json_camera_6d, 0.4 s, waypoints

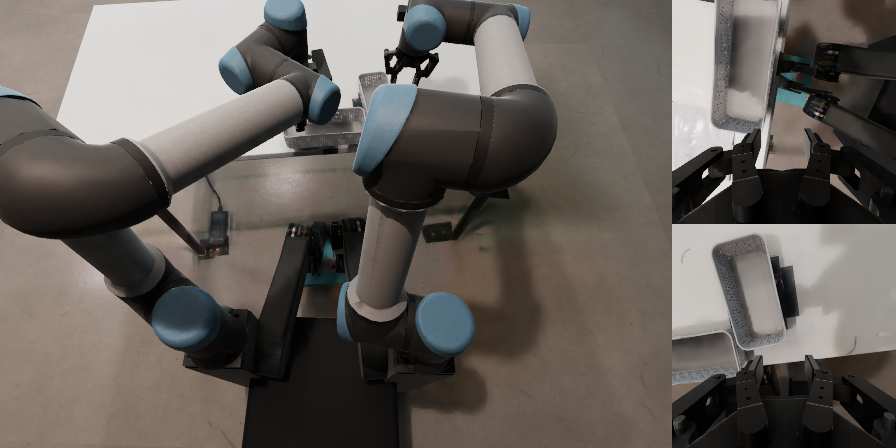R 181 -376 993, -5 44 89, 100 7 2, 44. L -96 -265 944, -1 42 91, 25 88 -40, 44. Camera 888, -1 -46 -89
{"right": {"position": [0.181, -0.376, 0.993], "rotation": [0.052, -0.893, 0.447, 0.997, 0.070, 0.023], "gripper": 0.044}, "left": {"position": [-0.096, -0.265, 0.944], "rotation": [0.967, -0.226, 0.117, 0.254, 0.881, -0.399], "gripper": 0.044}}

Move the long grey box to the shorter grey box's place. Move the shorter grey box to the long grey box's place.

{"right": {"position": [0.166, -0.437, 1.082], "rotation": [-0.170, -0.877, 0.449, 0.983, -0.118, 0.142], "gripper": 0.044}, "left": {"position": [-0.035, -0.288, 1.011], "rotation": [0.996, -0.075, 0.037, 0.084, 0.909, -0.408], "gripper": 0.044}}
